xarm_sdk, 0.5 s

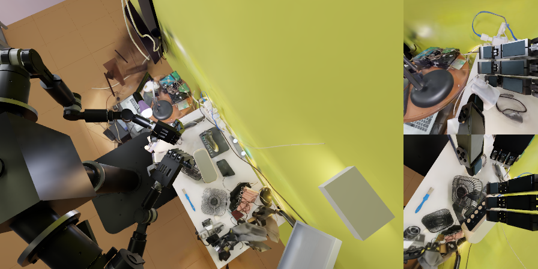R 336 -163 231, 20 -23 -95, -96 14 -24, 40, tips -111 -65 131, -108 -110 130, -83 -129 131, -61 -148 125. L 411 82 62, 42 61 -68, 87 -47 11, 18, tips -113 69 128, -104 106 126, -67 108 121, -46 128 115. Camera 393 -329 1278, 13 22 -97, 85 -52 0
right.set_servo_cartesian([335.9, -163.0, 230.9, -166.0, -10.9, -101.0])
right.set_gripper_position(300)
right.move_thumb(-110.5, -64.9, 131.0)
right.move_index(-107.6, -109.9, 129.9)
right.move_middle(-83.2, -128.6, 131.4)
right.move_ring(-60.5, -148.2, 125.0)
left.set_servo_cartesian([411.4, 82.2, 61.9, 170.4, -46.8, 68.8])
left.set_gripper_position(133)
left.move_thumb(-112.7, 69.3, 127.6)
left.move_index(-103.7, 106.0, 125.6)
left.move_middle(-67.5, 108.1, 120.7)
left.move_ring(-46.0, 127.7, 115.3)

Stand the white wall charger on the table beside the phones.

right.set_servo_cartesian([335.9, -162.9, 230.8, -166.0, -10.9, -101.0])
right.set_gripper_position(293)
right.move_thumb(-110.5, -65.1, 130.9)
right.move_index(-107.5, -109.8, 129.9)
right.move_middle(-82.9, -128.2, 131.4)
left.set_servo_cartesian([389.1, 60.4, 63.3, 170.6, -46.7, 68.6])
left.set_gripper_position(124)
left.move_thumb(-113.1, 69.4, 127.5)
left.move_index(-104.1, 106.4, 125.6)
left.move_ring(-46.0, 127.8, 115.3)
